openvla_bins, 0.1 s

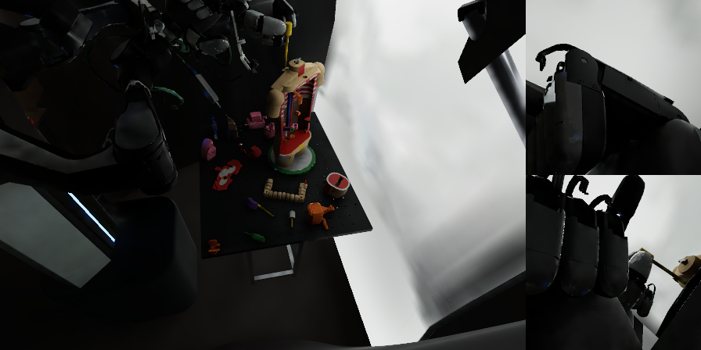R -57 -271 472, 87 49 6, -49 87 5, 52, tips 50 117 76, 54 42 81, 28 80 14, 41 79 -2, 54 79 -14. L 52 -333 590, 52 18 -84, 79 -48 38, 11, tips 40 -91 71, 38 -53 74, 23 -73 15, 37 -72 0, 53 -72 -12. Camera 630, -2 -65 -76

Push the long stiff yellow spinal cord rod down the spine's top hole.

128 128 128 128 128 128 154 128 128 128 128 128 128 128 128 128 128 128 128 128 128 128 128 128 128 128 128 128 0 128 128 128 128 128 128 128 128 128 128 128 128 128 128 128
